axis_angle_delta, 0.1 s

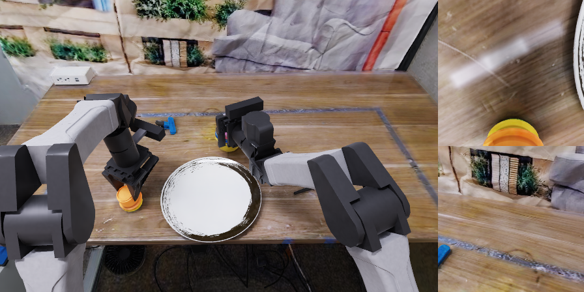R 613 10 73, 91 39 -12, 39 -92 0, 63. L 404 272 49, 4 -3 -100, -47 -88 1, 45. Camera 4 36 626, 70 0 -72, -2 -100 -2

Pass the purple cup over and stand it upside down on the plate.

right rotation: -0.41 0.91 -0.06 0.1; gripper: 5.2
left position: -0.1 0.1 -0.3; rotation: 0.32 0.92 0.25 0.7; gripper: 2.7
